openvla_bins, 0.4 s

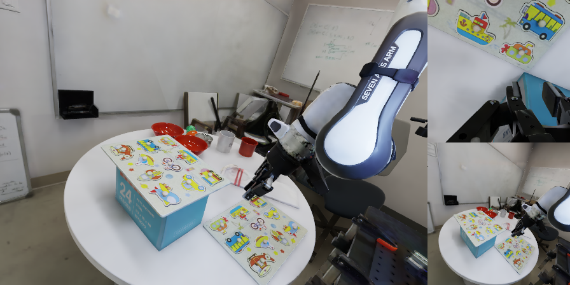R 94 135 562, -54 70 46, -27 37 -89, 31. Camera 485, 24 -88 -42

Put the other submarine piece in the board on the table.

128 128 128 128 127 129 90
